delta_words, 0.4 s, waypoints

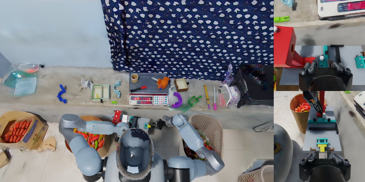R 128 1387 486, -64 76 10, 16 0 99, 24. L -79 1364 518, 7 86 50, 99 1 -16, 35. Camera 1334, 0 85 52, 100 0 0

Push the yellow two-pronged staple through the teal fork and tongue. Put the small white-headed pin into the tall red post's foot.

R left 8 down 10 away 1 tipaway 0 open 1 L right 1 down 13 away 6 tipaway 0 close 1
